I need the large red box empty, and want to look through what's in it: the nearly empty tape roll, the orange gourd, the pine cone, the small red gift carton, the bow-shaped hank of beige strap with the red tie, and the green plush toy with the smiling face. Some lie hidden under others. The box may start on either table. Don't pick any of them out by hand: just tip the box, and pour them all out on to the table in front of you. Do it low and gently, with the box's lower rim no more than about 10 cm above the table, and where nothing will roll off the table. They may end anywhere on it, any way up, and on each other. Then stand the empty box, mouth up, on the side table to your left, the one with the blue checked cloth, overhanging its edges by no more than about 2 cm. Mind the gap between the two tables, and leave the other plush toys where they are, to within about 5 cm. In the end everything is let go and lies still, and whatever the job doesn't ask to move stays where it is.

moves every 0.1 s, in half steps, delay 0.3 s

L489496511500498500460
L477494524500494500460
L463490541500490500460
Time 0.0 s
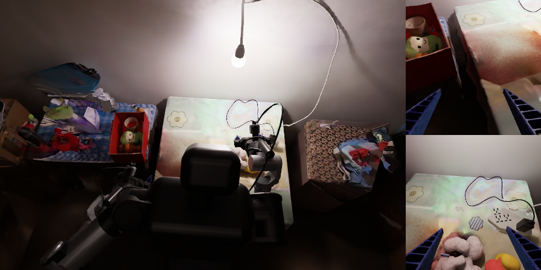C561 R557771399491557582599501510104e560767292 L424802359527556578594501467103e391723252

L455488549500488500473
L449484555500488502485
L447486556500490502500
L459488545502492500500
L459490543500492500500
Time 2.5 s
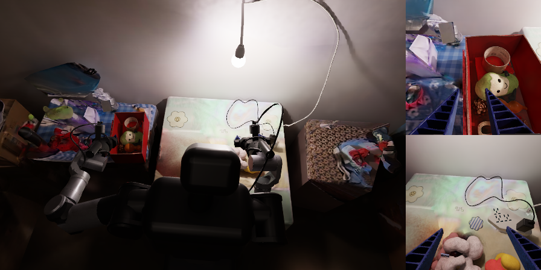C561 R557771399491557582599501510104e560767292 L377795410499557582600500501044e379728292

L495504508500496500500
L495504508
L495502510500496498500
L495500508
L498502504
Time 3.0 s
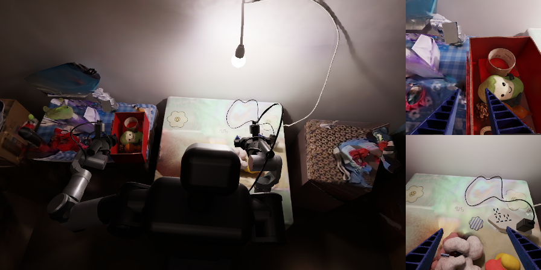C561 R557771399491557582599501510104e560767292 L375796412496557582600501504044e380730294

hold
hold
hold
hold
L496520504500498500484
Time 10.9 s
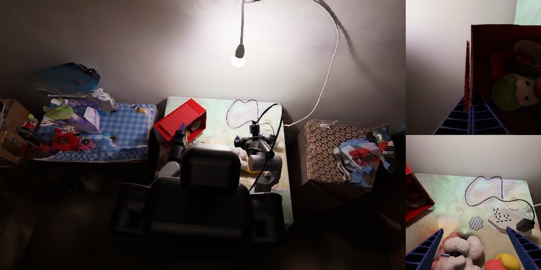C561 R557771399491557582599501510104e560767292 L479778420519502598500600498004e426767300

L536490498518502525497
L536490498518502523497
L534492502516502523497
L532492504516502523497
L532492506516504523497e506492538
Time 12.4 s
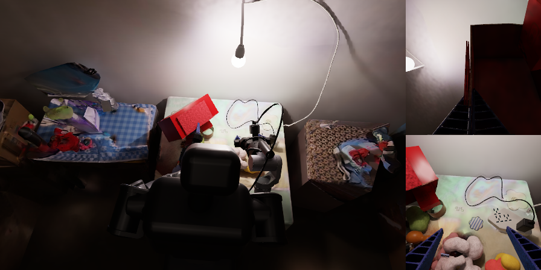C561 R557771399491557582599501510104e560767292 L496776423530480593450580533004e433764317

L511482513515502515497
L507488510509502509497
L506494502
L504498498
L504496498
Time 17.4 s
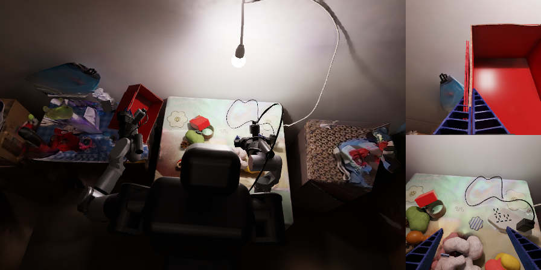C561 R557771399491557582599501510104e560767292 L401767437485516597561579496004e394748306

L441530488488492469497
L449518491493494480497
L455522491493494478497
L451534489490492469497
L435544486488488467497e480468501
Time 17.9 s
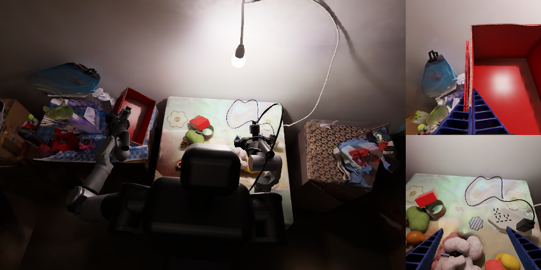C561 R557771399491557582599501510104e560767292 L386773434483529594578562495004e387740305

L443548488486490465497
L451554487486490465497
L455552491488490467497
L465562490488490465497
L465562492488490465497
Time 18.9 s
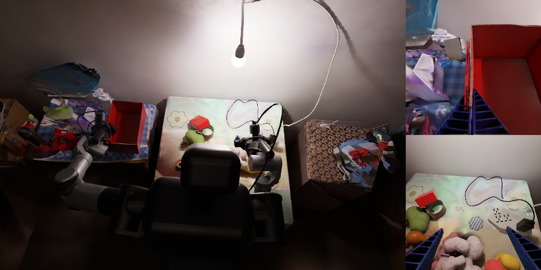C561 R557771399491557582599501510104e560767292 L370798429496555583600506501004e381722316

L496524502
L496524500
L496516502
L496512502
L496506502
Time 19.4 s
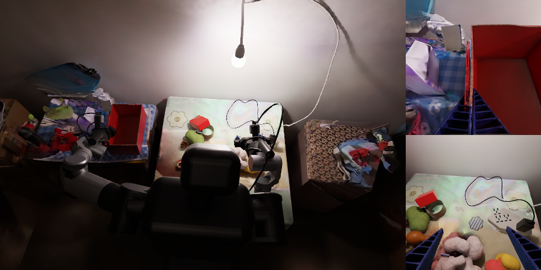C561 R557771399491557582599501510104e560767292 L368805429498558582600500503004e383718324

L498506502
L496506502
L498508502
L496508502
L496506502
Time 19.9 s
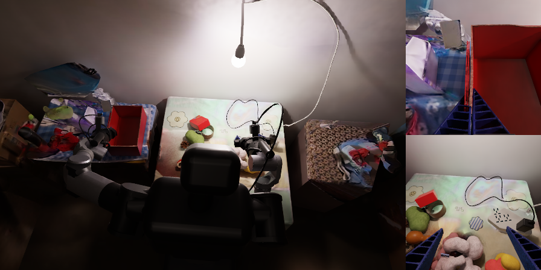C561 R557771399491557582599501510104e560767292 L368809429497558582600500503004e385720326

L498504500
hold
hold
hold
hold
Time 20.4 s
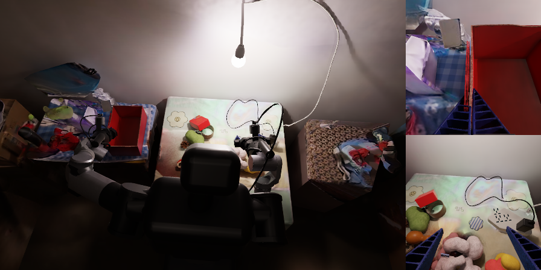C561 R557771399491557582599501510104e560767292 L368809430497557582600500503004e386721327

L498502498500500500523
L498502498498500500523
L498502498498500500517
L498496502
L496496500
L498496500
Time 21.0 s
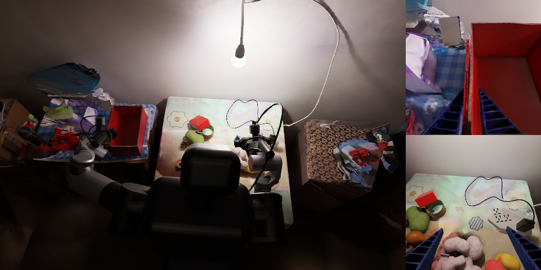C561 R557771399491557582599501510104e560767292 L368810429498558581600500503025e386721327

L500498502
L499478490500500500540
L499456480500500500540
L500434468502500498538
L506452476502500498519
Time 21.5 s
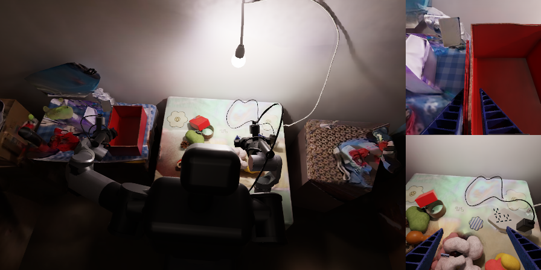C561 R557771399491557582599501510104e560767292 L368809429497558581600500503033e385721326

L502442468502498500507e473498422
L503438460
L497428452e473460430
L500458474e486466467
L505490492
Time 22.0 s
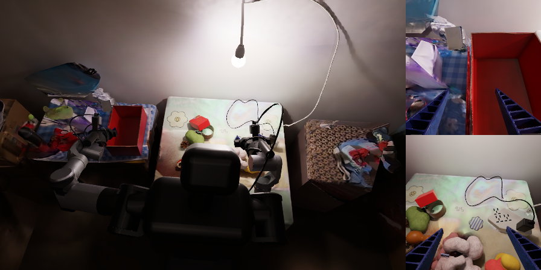C561 R557771399491557582599501510104e560767292 L368797422497558581600501503077e378718311

hold
hold
hold
hold
hold
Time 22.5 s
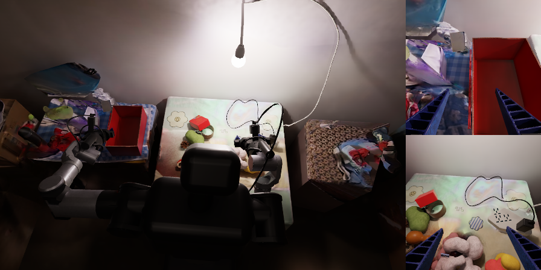C561 R557771399491557582599501510104e560767292 L368790417497558582600501503077e375713303

hold
hold
hold
hold
hold
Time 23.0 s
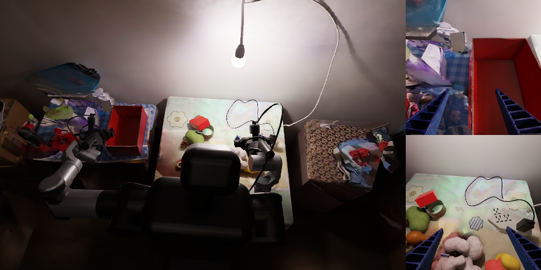C561 R557771399491557582599501510104e560767292 L368790417497557582600501503077e375713303

hold
hold
hold
hold
hold
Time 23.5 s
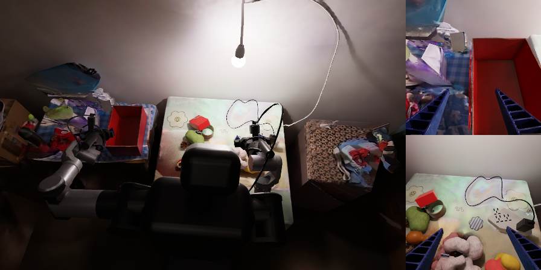C561 R557771399491557582599501510104e560767292 L368790417497557582600501503077e375713303

done
